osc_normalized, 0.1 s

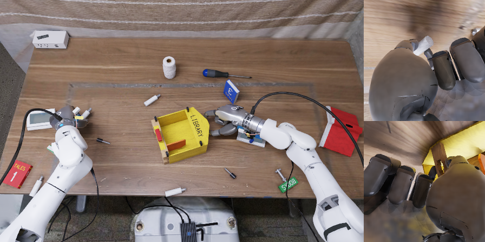R 546 -75 44, -20 67 -71, -96 -28 0, 20, tips -34 -151 231, -31 -177 231, -14 -149 134, 6 -152 126, 27 -156 120. L 595 410 40, 22 -15 -96, 55 84 0, 15, tips -37 154 229, -39 177 229, -9 137 133, 10 139 129, 36 142 125. Camera 108 25 1037, 43 -1 -90, -1 -100 0

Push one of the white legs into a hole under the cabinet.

[0.000, 0.000, 0.000, 0.000, 0.000, 0.000, 1.00, 0.000, 0.000, 0.000, 0.000, 0.000, 0.000, 0.000, 0.000, 0.000, 0.000, 0.000, 0.000, 0.000, 0.000, 0.000, -0.026, -0.083, -0.005, -0.007, 0.001, -0.072, 1.00, 0.000, 0.000, 0.000, 0.000, 0.000, 0.000, 0.000, 0.000, 0.000, 0.000, 0.000, 0.000, 0.000, 0.000, 0.000]
